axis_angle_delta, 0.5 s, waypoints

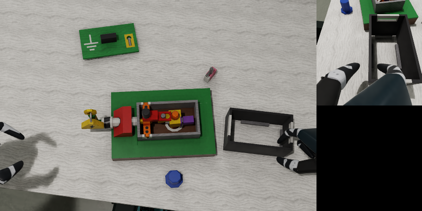R 452 -239 85, -2 70 -71, 100 3 0, 30, tips -6 67 200, 0 114 197, -12 80 139, -35 88 135, -57 99 133. L 345 282 225, 14 -87 -47, 96 24 -16, 44, tips -16 74 181, -7 170 173, 5 111 123, 28 117 119, 51 127 115. Camera 196 -3 1006, 33 5 -94, 14 -99 0

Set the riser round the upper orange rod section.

right position: 0.0 0.3 -0.4; rotation: 0.54 0.48 0.69 0.2; gripper: 2.7; thumb: 0.0 0.0 0.0; index: 0.0 -0.1 0.0
left gripper: 4.8; thumb: 0.0 0.0 0.0; index: 0.0 -0.1 0.0
